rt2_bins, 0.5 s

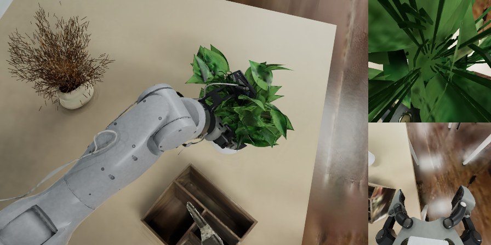R 462 -244 193, 81 13 -58, 14 -99 -3, 121. L 595 146 139, 58 -27 -77, -42 -91 0, 103. Camera 236 7 905, 36 27 -90, 60 -80 0

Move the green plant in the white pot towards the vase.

0 128 128 128 128 128 128 0 128 128 128 128 128 128 123
